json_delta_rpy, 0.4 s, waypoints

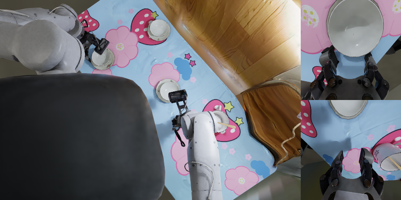R 332 44 92, -6 19 -98, 100 3 -6, 51. L 3 449 11, 24 -22 -95, -67 -75 1, 81. Camera 187 -7 1034, 3 17 -99, 98 -20 0

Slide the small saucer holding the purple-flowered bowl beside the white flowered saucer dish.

{"right": {"position": {"x": -0.3, "y": 0.2, "z": -0.1}, "grip": 0.41}, "left": {"position": {"x": 70.2, "y": -34.1, "z": 0.6}, "rotation": {"roll": -0.8, "pitch": -0.6, "yaw": -1.6}}}
